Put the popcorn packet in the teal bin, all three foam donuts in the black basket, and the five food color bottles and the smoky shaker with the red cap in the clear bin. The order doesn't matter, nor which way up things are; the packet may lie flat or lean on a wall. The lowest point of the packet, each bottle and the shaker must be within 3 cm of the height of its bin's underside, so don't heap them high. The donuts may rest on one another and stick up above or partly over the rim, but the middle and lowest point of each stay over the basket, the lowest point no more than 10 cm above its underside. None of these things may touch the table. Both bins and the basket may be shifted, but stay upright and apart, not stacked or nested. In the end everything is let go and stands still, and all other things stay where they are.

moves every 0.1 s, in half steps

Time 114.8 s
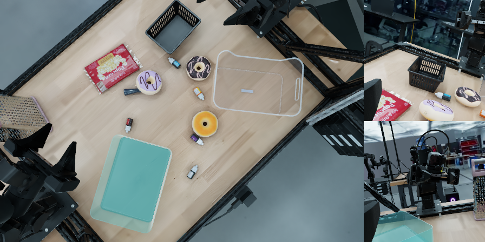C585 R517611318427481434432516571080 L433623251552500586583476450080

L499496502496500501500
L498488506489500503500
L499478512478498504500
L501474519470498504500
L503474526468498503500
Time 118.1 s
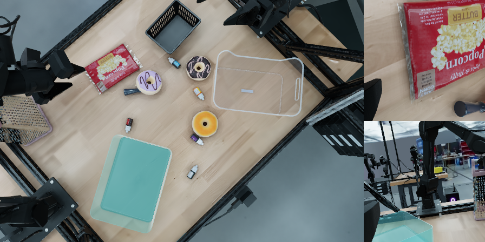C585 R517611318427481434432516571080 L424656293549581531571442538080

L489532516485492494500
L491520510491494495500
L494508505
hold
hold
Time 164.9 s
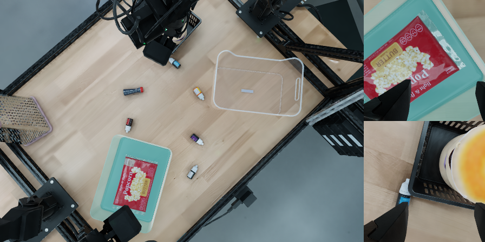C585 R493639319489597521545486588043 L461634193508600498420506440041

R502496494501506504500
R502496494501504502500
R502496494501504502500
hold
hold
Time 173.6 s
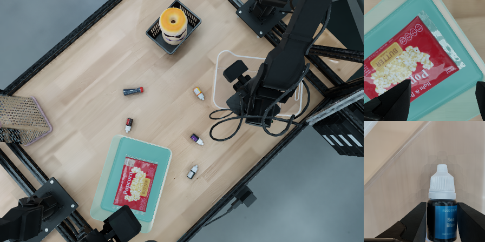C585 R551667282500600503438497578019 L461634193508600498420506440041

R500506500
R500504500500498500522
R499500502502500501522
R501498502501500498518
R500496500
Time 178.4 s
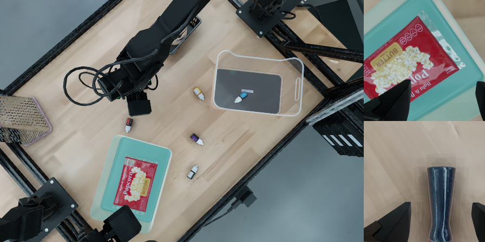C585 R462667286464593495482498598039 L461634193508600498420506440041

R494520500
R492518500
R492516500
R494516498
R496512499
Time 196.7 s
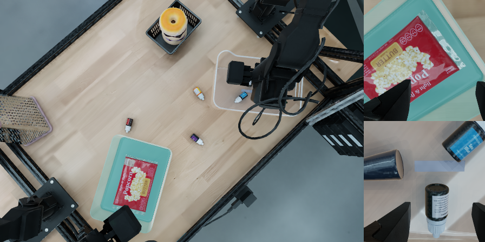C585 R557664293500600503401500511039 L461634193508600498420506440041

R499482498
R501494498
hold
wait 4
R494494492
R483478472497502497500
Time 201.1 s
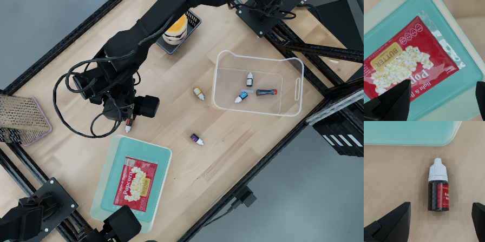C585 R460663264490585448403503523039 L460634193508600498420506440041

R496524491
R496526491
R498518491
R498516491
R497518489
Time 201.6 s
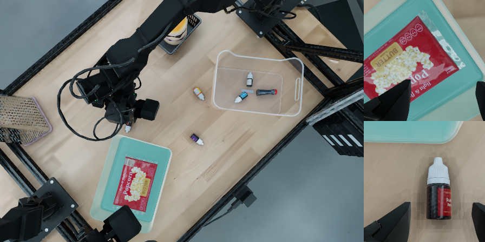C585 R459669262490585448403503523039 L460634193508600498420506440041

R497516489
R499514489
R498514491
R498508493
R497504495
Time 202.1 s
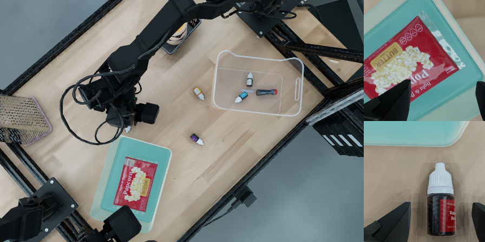C585 R459672260490585448403503523039 L461634193508600498420506440041

R497504495
R499504496500498500461
R499502496500498500461
R498502499500500500474
R499500498499500502483
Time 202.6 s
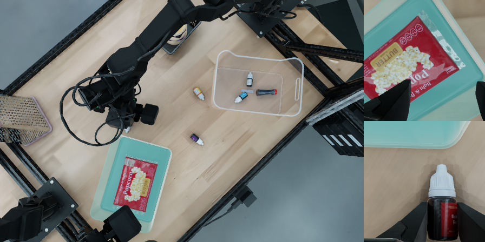C585 R459672259490585448403503523018 L461634193508600498420506440041

R501500498500500500483
R501498498500500500483
R499488502
R500476500
R498466499
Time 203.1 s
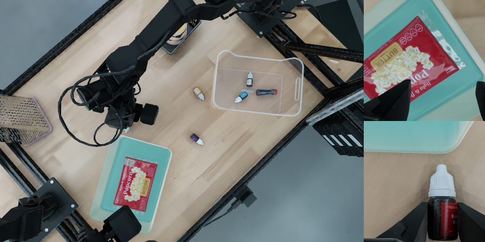C585 R459670259490585448403503523018 L461634193508600498420506440041

R500480500
R500492500
hold
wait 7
R511494499502498501490
R538478497506492500490
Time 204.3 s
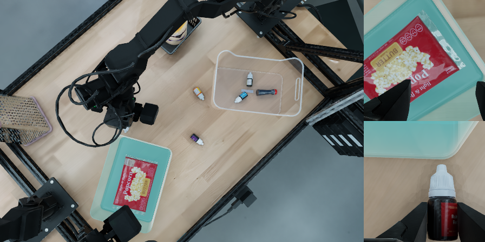C585 R460667259490585449402502522018 L461634193508600498420506440041

R575454499514484502490
R612436503522476504490
R639424517527470506490
R658420535531466507490
R669422557531460509490
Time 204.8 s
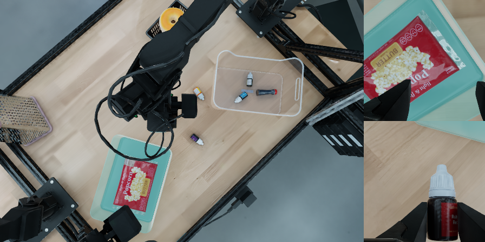C585 R492649263497594466400496497018 L461634193508600498420506440041

R666430575533460509490
R653440590533460509490
R633452595528462510490
R605464591522468509490
R577476572519474506490
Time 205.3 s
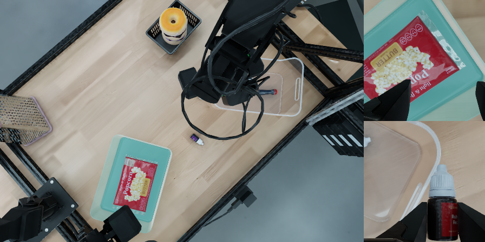C585 R525635284497599488407493463018 L461634193508600498420506440041

R545488546512484503490
R517496520506494502490
R503498505
hold
hold
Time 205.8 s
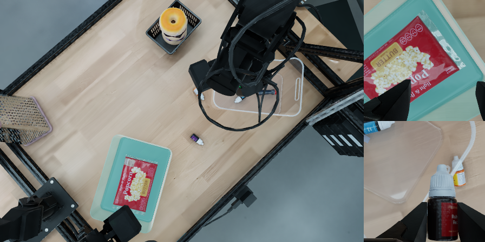C585 R528633288497600492409493458018 L461634193508600498420506440041

hold
R508518500503494503490
R529560502519472507490
R554604514535448514490
R563624529543434519490
R556610537540438520490
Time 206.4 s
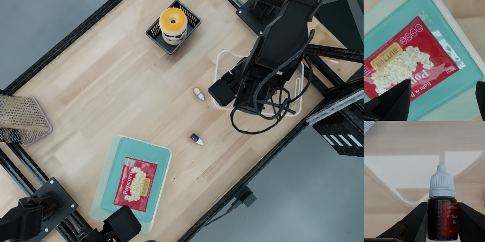C585 R539653292486598511430499428018 L461634193508600498420506440041

R535572531527456514490
R515528515510480507490
R503506505
hold
hold
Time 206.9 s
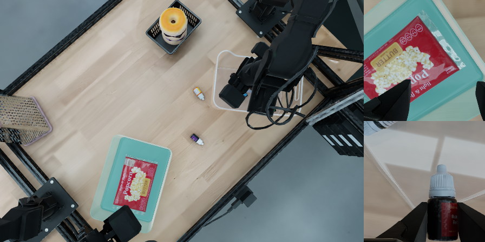C585 R542659295480597517441502419018 L461634193508600498420506440041

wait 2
R500504500
R500508500
R500512500
R500508500
R500508500
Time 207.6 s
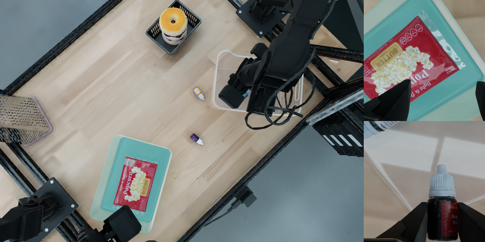C585 R542661295480597517441502419018 L461634193508600498420506440041

R502508501
R500504500500500500523
R499500502502500501523
R499498502502500501519
R500496500
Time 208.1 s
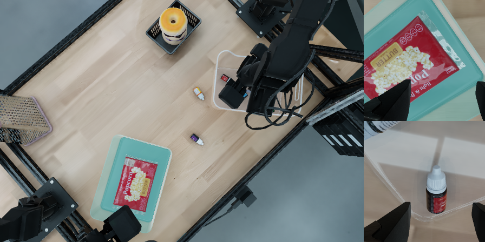C585 R542661295480597517441502419039 L461634193508600498420506440041

R502486499
R501474498
R500482500
R500494500
hold
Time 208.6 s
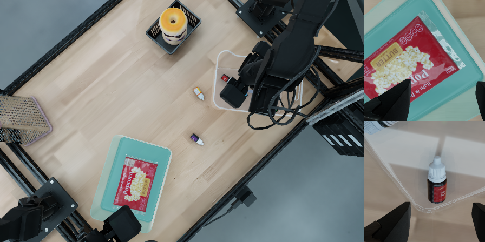C585 R542658295480596517441502419039 L461634193508600498420506440041

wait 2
R498496499499500496500
R491486495499502483500
R482470489495502467500
R475454485489502453500
R466434480480504448500
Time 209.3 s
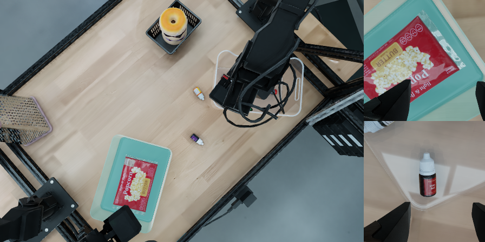C585 R538651292504599512440512421039 L461634193508600498420506440041

R460422480471504450500
R455416483463504456500
R453420489461504464500
R459432492465504475500
R474456497477502485500
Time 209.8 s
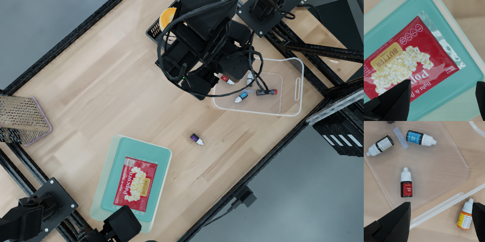C585 R527632289535592483441508420039 L461634193508600498420506440041

R492480498491500495500
hold
hold
hold
hold
R488520497495502494500
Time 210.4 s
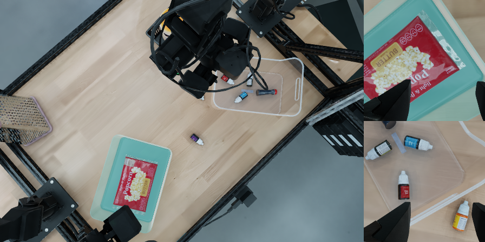C585 R526632289537591480440507420039 L461634193508600498420506440041

R460568488489504482500
R432622489477508471500
R423652501468514468500
R436642513465516471500
R460596516474514482500
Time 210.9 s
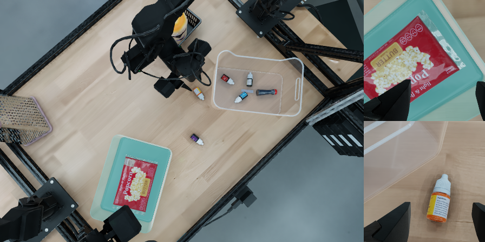C585 R512661289552574457433504425039 L461634193508600498420506440041

R486542506488506492500
R498508499
hold
hold
hold
R503510497501494498500
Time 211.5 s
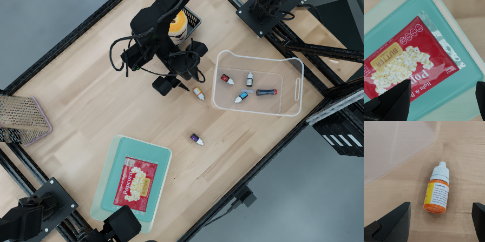C585 R511664290553571454433503426039 L461634193508600498420506440041

R509518492500490500500
R507520492500490500500
R509518492
R510516493
R511514491
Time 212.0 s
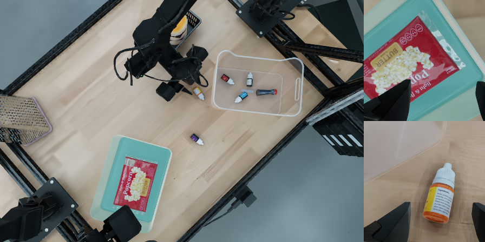C585 R513669288556571457437503423039 L461634193508600498420506440041

R509514492
R508512494
R505508497
R505506497
R505506497
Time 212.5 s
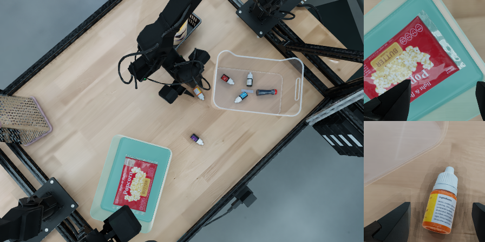C585 R515671286556571457437503423039 L461634193508600498420506440041

R503506497500500500460
R502504499500500500460
R502502501500500500474
R500502500500500500482
R500500500500500500483
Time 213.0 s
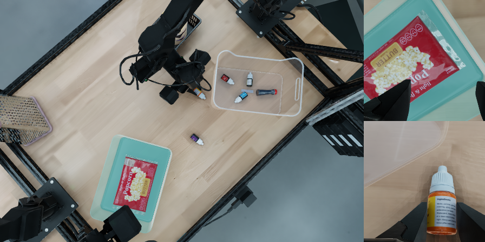C585 R515671286556571457437503423018 L461634193508600498420506440041

R502496501500500500483
R501486498
R502476501
R500470500
R500480500
R500494500
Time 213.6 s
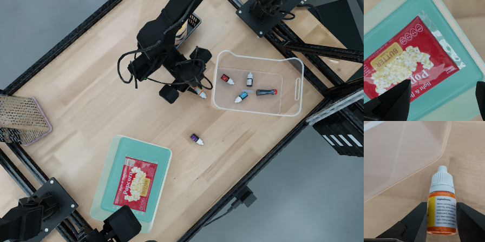C585 R515667286556571457437503423018 L461634193508600498420506440041

hold
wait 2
R497482495505500504490
R498436487516498515490
R504376480528500533490
R519330485533504545490
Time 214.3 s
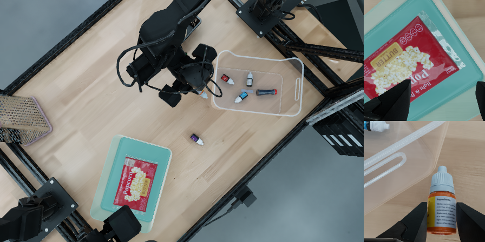C585 R515650283544584468437504423018 L461634193508600498420506440041

R532314499530510548490
R535334514519514543490
R530390519510512530490
R514454510502506513490
R501492504
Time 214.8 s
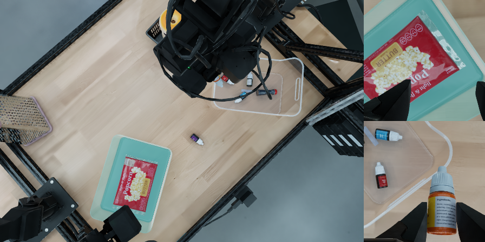C585 R521622285519595477431496428018 L461634193508600498420506440041

hold
hold
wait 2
R503510497504500501490
R516540488510504501490
R533578480520508504490
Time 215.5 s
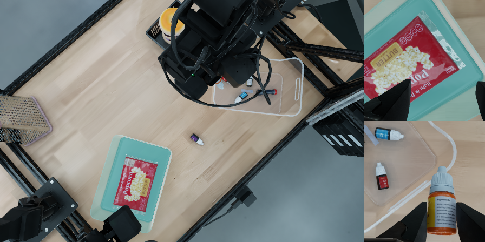C585 R523627283518597481430499429018 L461634193508600498420506440041

R550608479527512508490
R560622486528512512490
R563622497525512515490
R560608507522512519490
R551586513516510517490
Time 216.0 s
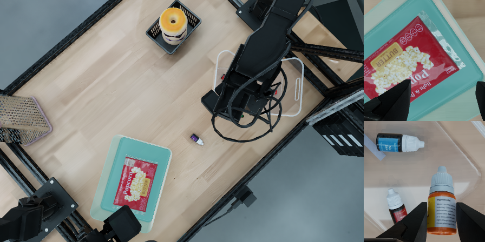C585 R538654283504600501423503436018 L461634193508600498420506440041

R532552511509506511490
R511522505
R502504501
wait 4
R500506500
R500508500
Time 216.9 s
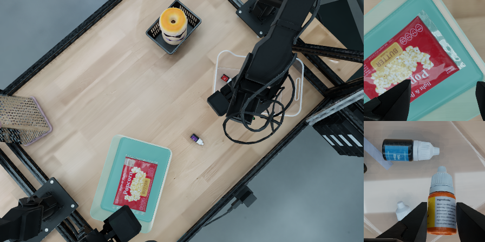C585 R541659284500600503422502437018 L461634193508600498420506440041

R500512500
R500508500
R500506500
R501506502
R500504500500500500523
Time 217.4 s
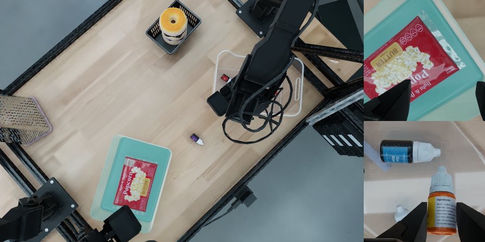C585 R541661284500600503422502437019 L461634193508600498420506440041

R500502500500500500523
R500498500500500500519
R500496500
R500484500
R501472498
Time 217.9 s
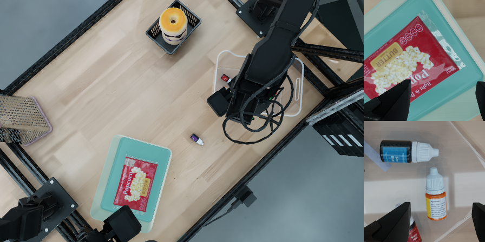C585 R541659283500600503422502437039 L461634193508600498420506440041

R498480499
R500494500
hold
hold
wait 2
R497492495
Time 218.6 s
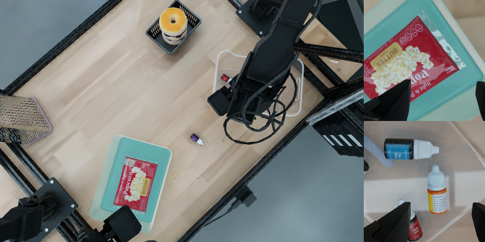C585 R541657283500600503422502437039 L461634193508600498420506440041

R490472483499500504500
R482448470496502505500
R476430462496502507500
R475416457496502507500
R476412462495502509500
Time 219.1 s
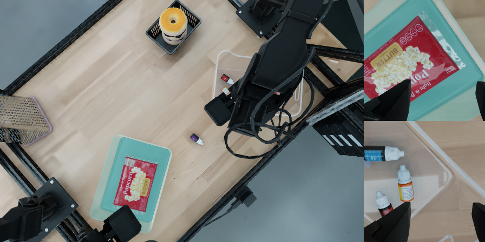C585 R536642275495600500422496438039 L461634193508600498420506440041

R481420474497502510500
R487434482496502507500
R491458489
R497484497
hold
